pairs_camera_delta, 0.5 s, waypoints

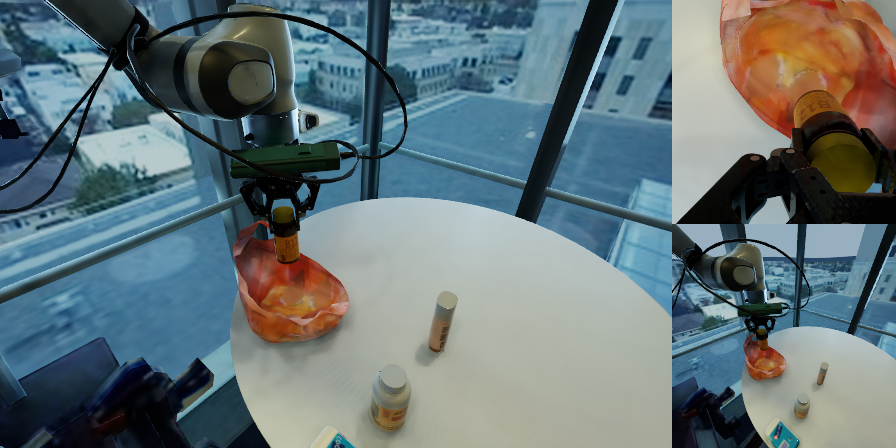R -97 3 620, 0 85 53, -98 9 -14, 46. Camera 516, 0 -85 -53

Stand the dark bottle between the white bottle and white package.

position x=+147 y=+60 z=-102 rotation rx=-0.1 ry=+26.9 rz=+17.1 grip=-40
